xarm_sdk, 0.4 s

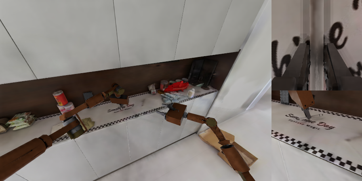R 614 -168 160, 59 79 -17, 80 -60 0, 84. L 807 151 29, 31 -6 -95, -18 -98 0, 8. Base. Camera 114 4 618, 86 1 -52, 0 -100 -2
right.set_servo_cartesian([614.5, -168.2, 159.8, -178.5, -80.3, 51.5])
right.set_gripper_position(848)
left.set_servo_cartesian([807.2, 151.1, 29.2, -179.9, -18.5, -10.2])
left.set_gripper_position(85)
base.move(0.0, 0.0, 0.0)

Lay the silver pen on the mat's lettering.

right.set_servo_cartesian([614.5, -168.2, 159.8, -178.6, -80.3, 51.5])
left.set_servo_cartesian([806.6, 150.7, 16.4, -180.5, -18.9, -10.2])
left.set_gripper_position(51)
base.move(-0.1, 0.0, 0.0)
